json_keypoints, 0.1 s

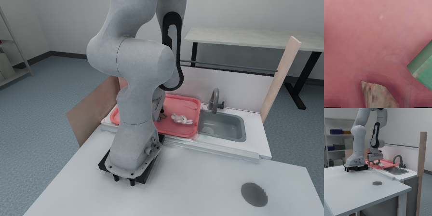R 202 -16 19, 2 -27 -96, 99 11 -1, 54. Camera -404 -233 541, 76 26 -60, 32 -95 0
{"arm": {"points": [199.4, 16.6, 134.9, 165.5, -19.5, 19.5, 239.0, -11.6, 19.2]}}

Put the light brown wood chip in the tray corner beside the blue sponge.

{"arm": {"points": [198.4, 16.9, 138.8, 164.9, -19.4, 23.2, 239.5, -11.2, 23.4]}}
